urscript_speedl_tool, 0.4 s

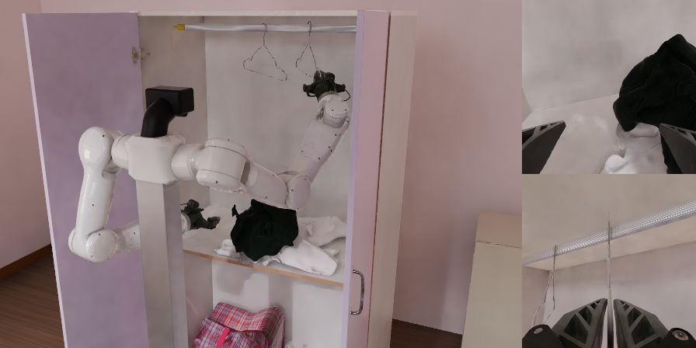R 208 201 1876, -12 -50 86, 99 1 15, 6. L -198 742 1877, 55 12 83, 81 17 -56, 78. Camera 944, 0 29 96, 100 0 0

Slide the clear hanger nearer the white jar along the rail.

speedl(in_tool([0.040, 0.066, -0.065, -0.34, 0.02, -0.20]), a=5) # right
rq_move(255) # right
speedl(in_tool([0.000, 0.000, 0.000, 0.00, 0.00, 0.00]), a=5) # left
rq_move(0) # left
